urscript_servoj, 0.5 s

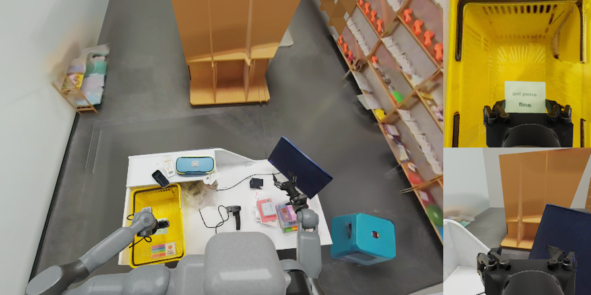R joints -82 66 51 108 23 -19 -25, 528 -336 282, 92 25 -29, 26 -97 -2, 89. L joints -5 3 67 -130 -134 32 -59, 254 347 217, 12 4 -99, 17 -98 -2, 79. Camera 50 -5 1488, 47 0 -88, -2 -100 -2
servoj([-1.4321, 1.1477, 0.8834, 1.8782, 0.3948, -0.3389, -0.4450]) # right
rq_move(0) # right
servoj([-0.0903, 0.0474, 1.1730, -2.2620, -2.3301, 0.5635, -1.0242]) # left
rq_move(29) # left

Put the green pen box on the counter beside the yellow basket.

servoj([-0.1534, -0.2814, 0.9637, -2.3338, -2.7083, 0.4715, -1.3982]) # left
rq_move(145) # left
